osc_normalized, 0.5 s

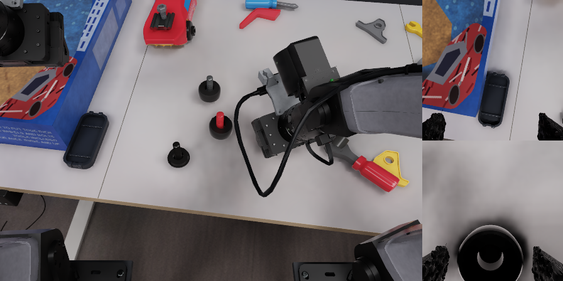R 266 -117 20, 40 16 -90, 39 -92 0, 66. L 268 243 219, 50 2 -87, 4 -100 0, 71. Camera -84 -3 555, 53 1 -85, 1 -100 -1

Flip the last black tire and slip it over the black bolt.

[0.001, 0.002, -0.002, 0.004, -0.004, 0.002, 0.94, 0.134, -0.151, 0.009, -0.123, -0.193, -0.248, -0.52]
